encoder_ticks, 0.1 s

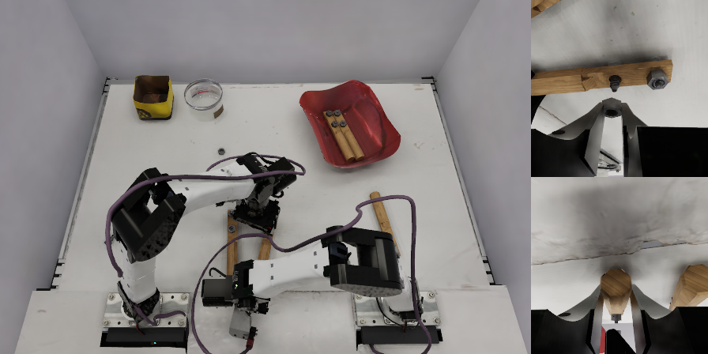R joints 88 118 71 -47 17 -74, 93 29 21, 28 -6 -96, 22 98 0, 27. L joints -52 109 76 -57 1 -116, 194 4 61, -1 1 -100, 92 -38 -1, 19. Camera -164 18 978, 49 0 -87, -1 -100 0
3044,3386,2861,1515,2243,1202,27,1456,3287,2909,1405,2055,728,19

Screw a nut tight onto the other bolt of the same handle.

3044,3385,2860,1514,2228,1201,0,1469,3289,2890,1426,2055,745,0
